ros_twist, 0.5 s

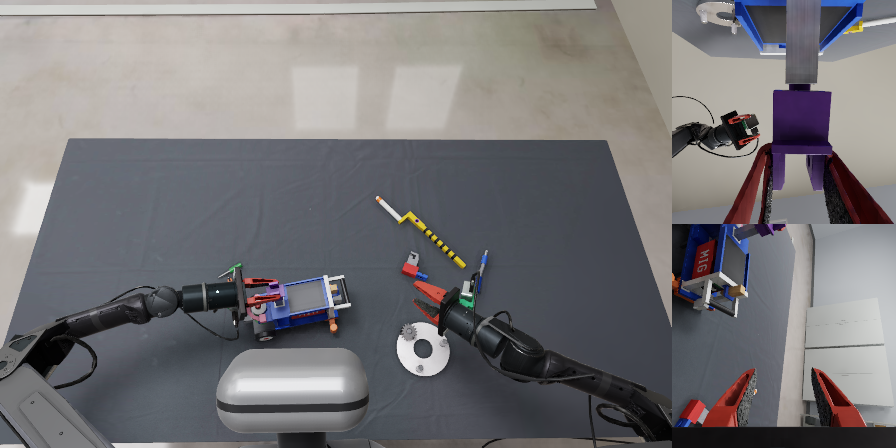R 353 -226 291, 65 68 -35, 39 10 91, 50. L 392 82 231, 18 -95 -24, 98 19 1, 28. Camera 65 -30 1208, 45 -3 -89, -3 -100 2

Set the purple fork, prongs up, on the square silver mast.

right_twist: {linear: {x: 0.000, y: 0.000, z: 0.000}, angular: {x: 0.00, y: 0.00, z: 0.00}}
right_gripper: {position: 0.051}
left_twist: {linear: {x: 0.000, y: 0.000, z: -0.010}, angular: {x: 0.00, y: 0.00, z: 0.00}}
left_gripper: {position: 0.000}
